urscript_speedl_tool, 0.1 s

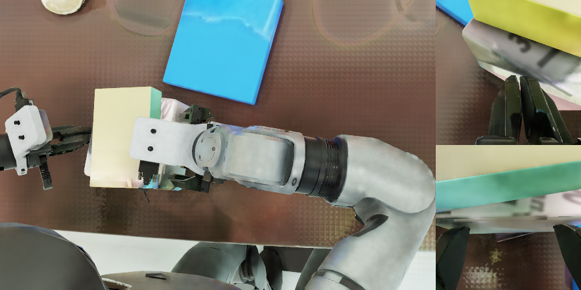R -253 634 69, -67 74 13, 20 1 98, 70. L -389 628 90, 70 67 25, 35 -2 -94, 3. Camera 721, -30 95 11, 95 30 0

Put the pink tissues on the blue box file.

speedl(in_tool([-0.005, 0.003, 0.006, 0.00, 0.00, 0.00]), a=5) # right
rq_move(39) # right
speedl(in_tool([-0.010, 0.001, 0.005, 0.00, 0.00, 0.00]), a=5) # left
rq_move(243) # left
